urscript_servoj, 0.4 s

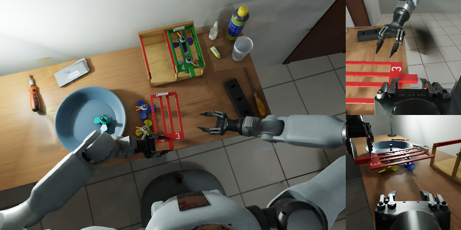R joints -154 -25 59 110 57 29 -4, 354 -119 62, 38 82 -43, 91 -42 0, 55. L joints 43 -24 21 -124 -32 26 44, 275 26 113, -3 -76 -65, -100 3 1, 44. Camera 160 34 1109, 22 -4 -97, -19 -98 0
servoj([-2.6955, -0.4366, 1.0223, 1.9205, 0.9869, 0.5000, -0.0701]) # right
rq_move(117) # right
servoj([0.7562, -0.4113, 0.3593, -2.1621, -0.5544, 0.4530, 0.7686]) # left
rq_move(144) # left

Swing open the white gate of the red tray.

servoj([-2.4214, -0.6695, 1.1085, 1.9451, 1.1236, 0.1447, -0.3413]) # right
rq_move(255) # right
servoj([0.8725, -0.2001, 0.3741, -2.2454, -0.5552, 0.2439, 0.7819]) # left
rq_move(255) # left
